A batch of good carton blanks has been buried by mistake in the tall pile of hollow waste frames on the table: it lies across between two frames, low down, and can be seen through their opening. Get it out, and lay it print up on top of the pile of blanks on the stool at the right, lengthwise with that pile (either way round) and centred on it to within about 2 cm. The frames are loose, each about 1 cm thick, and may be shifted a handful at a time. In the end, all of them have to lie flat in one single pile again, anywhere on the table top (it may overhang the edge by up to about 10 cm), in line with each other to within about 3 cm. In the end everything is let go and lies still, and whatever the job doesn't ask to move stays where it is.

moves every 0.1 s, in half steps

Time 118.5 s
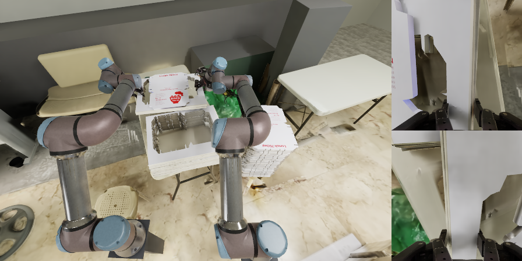C552 R503691495463586536407464489048 L397692478532592522407536487043

R513494457 L519500453
R513494457502498500490 L519500453
R513494459 L519500455
R513494459 L519498455
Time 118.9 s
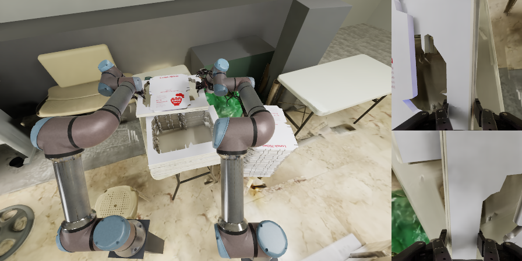C552 R504691490463586536407465488048 L398692473532592522407536487043

R513494459500496500490 L519498455500498500490
R513494459 L519498455
R513496457 L519498453
R513496457 L517498453
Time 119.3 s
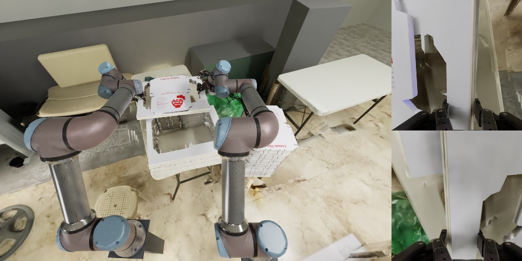C552 R506690485463586535407465487048 L400692467532592522408535486042

R513496457 L517498455
R513496457 L517498455
R513496457 L517498455
R513496459 L517498455500498498490
